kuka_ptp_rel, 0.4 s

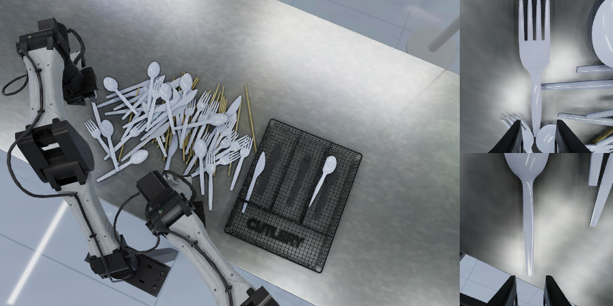R joints 66 120 98 -68 0 33, 164 136 65, 0 0 -100, 54 -84 0, 22. L joints 41 138 127 -85 0 -4, 335 517 60, -8 -8 -99, 70 -71 0, 25. Camera 166 18 1002, 21 10 -97, 43 -90 0

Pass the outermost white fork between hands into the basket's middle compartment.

R: GRIP(22.6)
L: GRIP(24.1)
